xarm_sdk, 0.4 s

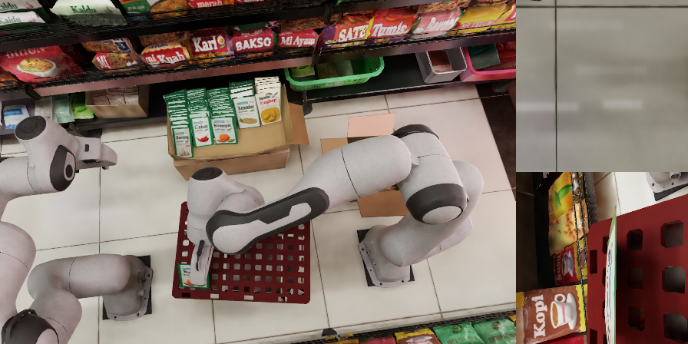R -16 138 362, -71 18 -68, 68 -11 -73, 11. L 323 477 293, -4 0 -100, 1 -100 0, 78. Camera -33 -3 1273, 28 -3 -96, -12 -99 0
right.set_servo_cartesian([-15.7, 138.1, 361.7, -133.2, -2.6, 78.2])
right.set_gripper_position(125)
left.set_servo_cartesian([322.6, 477.4, 292.7, -179.9, 2.4, 0.7])
left.set_gripper_position(849)

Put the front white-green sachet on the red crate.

right.set_servo_cartesian([14.6, 134.0, 372.4, -132.9, -2.5, 78.1])
right.set_gripper_position(213)
